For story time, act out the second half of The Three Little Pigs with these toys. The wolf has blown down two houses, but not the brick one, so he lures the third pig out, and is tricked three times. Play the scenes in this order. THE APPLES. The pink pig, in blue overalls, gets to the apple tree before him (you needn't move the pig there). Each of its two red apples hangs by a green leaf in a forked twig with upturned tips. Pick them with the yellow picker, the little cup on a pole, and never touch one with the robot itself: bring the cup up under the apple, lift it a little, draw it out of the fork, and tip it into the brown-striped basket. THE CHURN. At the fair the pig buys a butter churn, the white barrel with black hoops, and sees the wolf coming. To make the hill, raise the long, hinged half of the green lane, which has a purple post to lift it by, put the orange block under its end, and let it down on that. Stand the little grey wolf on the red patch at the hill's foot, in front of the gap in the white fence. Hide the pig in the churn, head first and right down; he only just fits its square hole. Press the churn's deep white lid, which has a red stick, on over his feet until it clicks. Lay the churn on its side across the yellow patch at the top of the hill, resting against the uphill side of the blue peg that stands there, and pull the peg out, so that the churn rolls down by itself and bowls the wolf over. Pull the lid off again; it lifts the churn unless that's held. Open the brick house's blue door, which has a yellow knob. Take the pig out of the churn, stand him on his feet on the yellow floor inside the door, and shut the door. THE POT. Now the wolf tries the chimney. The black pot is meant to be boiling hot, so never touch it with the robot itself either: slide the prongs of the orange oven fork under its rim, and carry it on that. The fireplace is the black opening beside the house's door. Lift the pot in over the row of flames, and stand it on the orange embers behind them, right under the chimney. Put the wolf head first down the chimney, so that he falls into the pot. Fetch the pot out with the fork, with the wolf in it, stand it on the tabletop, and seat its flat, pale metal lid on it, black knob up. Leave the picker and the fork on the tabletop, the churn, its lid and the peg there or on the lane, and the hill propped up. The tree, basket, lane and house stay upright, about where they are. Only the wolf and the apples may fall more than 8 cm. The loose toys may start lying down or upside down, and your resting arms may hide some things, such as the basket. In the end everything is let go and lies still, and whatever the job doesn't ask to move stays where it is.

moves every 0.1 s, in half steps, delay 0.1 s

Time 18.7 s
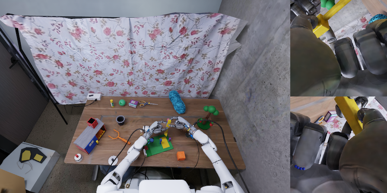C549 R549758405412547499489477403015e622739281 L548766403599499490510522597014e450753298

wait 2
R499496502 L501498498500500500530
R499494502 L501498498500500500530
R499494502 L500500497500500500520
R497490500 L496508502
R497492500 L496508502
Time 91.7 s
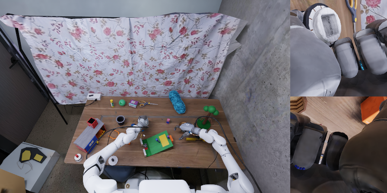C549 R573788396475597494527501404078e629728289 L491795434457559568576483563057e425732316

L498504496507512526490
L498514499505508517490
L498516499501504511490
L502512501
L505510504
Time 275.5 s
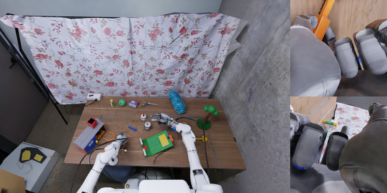C549 R515758416402506480513444418046e585752300 L444806389444578529546500589015e414743269

L496442505
L496464505
L496484505
hold
hold
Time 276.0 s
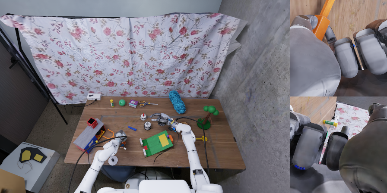C549 R515758416402506480513444418046e585752300 L443798389444577530546500589015e412742269

hold
L488474486506500499490
L478452473508500499490
L476472479506500499490
L482500494
L486512499
L486512499502498501490
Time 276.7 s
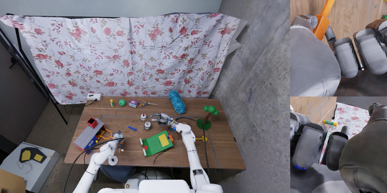C549 R515758416402506480513444418046e585752300 L440793387445576533547496588015e409739263

L490508500
L497508498
L498504499
hold
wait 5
L488500506
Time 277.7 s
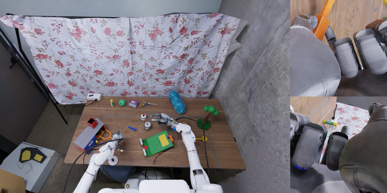C549 R515758416402506480513444418046e585752300 L438794386444576533546495588015e409739263

L476500511
L462498519
L455496525
L451494527
L451494527501500498490
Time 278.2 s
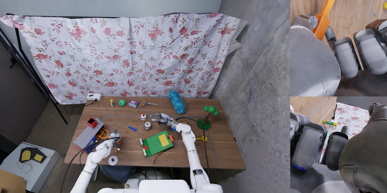C549 R515758416402506480513444418046e585752300 L431795390444576533546495588015e408737265

L451494527
L449496526
L452494526
L453494527
L461494523
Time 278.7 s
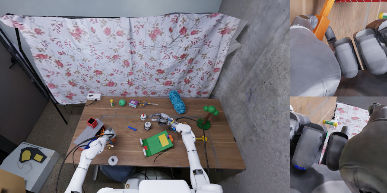C549 R515758416402506480513444418046e585752300 L420795396445577534547495588015e405734269

L471494518
L484486510
L489478507
L493472505
L495468506
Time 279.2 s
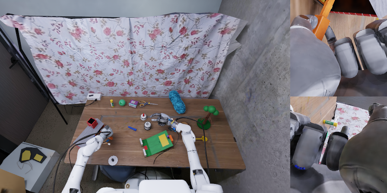C549 R515758416402506480513444418046e585752300 L415793398445577533546495589015e404732271

L499470504
L499472504
L499468504
L498462503
L498470506
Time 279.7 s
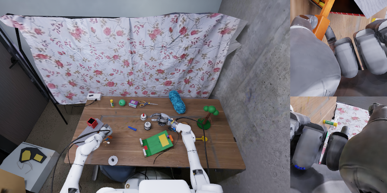C549 R515758416402506480513444418046e585752300 L415787398445577533546495589015e403731271

L498484506
L500492503
L500492503
L500492503
L499494502
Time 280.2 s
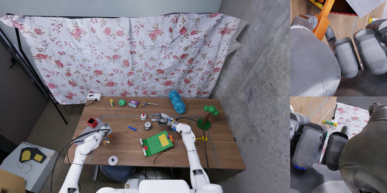C549 R515758416402506480513444418046e585752300 L415785398445577533546495588015e402730272

hold
hold
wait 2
L520500490
L540500478
L555504472
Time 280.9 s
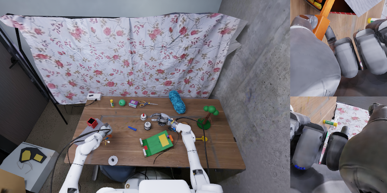C549 R515758416402506480513444418047e585752300 L418784397444576534546495588015e403731270

L556506471
L556504471
L556504471
L556504471
L555504472
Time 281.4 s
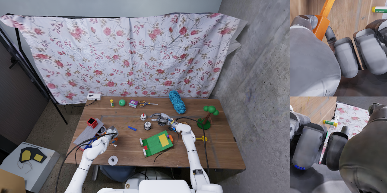C549 R515758416402506480513444418047e585752300 L431784390445576534546495589015e405735266

L549512473
L545518475
L536530477
L526536483497502498490
L520538485e502500491
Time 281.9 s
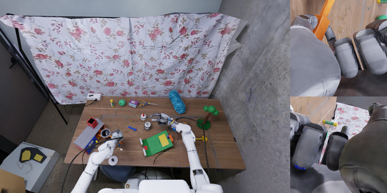C549 R515758416402506480513444418047e585752300 L440788385445576534547495588015e408738262

L516538487498502499490
L509534489
L503530492
L500528497
L501532498
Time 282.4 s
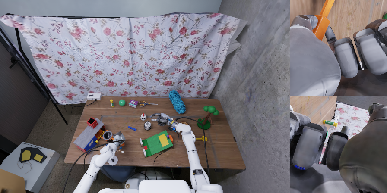C549 R515758416402506480513444418047e585752300 L442794384446577534548495588015e409738261

L508532493
L513530490
L529520482
L543512475
L555506469
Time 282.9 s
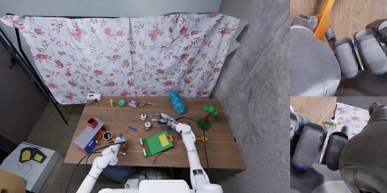C549 R515758416402506480513444418047e585752300 L445799382445576534548495588015e411740260

L554506471
L547506473
L528506484
L523504487
L523504487
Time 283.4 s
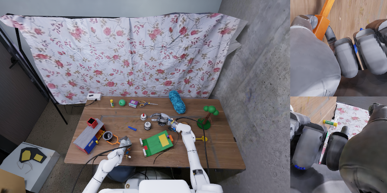C549 R515758416402506480513444418047e585752300 L454799377446577534548495588015e414742258

L527504485
L521504486
L517504488
L516504490
L517504491
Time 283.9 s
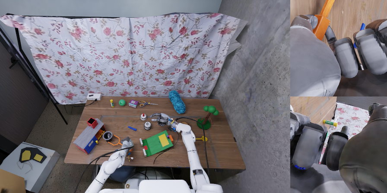C549 R515758416402506480513444418047e585752300 L458799375446577534548495588015e415744257

L517504491
L513504493
L507502495
L502502497
hold
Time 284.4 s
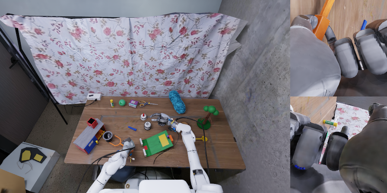C549 R515758416402506480513444418047e585752300 L461799374446577534548495588015e417745257

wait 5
L513510510
L522516520502500501490
L527516524
L521510519
L510512510
L502514507
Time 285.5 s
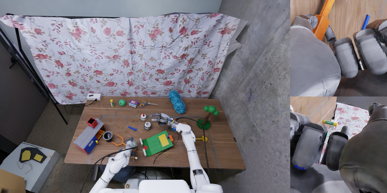C549 R515758416402506480513444418047e585752300 L465803377445576534548495588015e420747259

L500516503
L500514503
L500514503
L502516501
L502512501
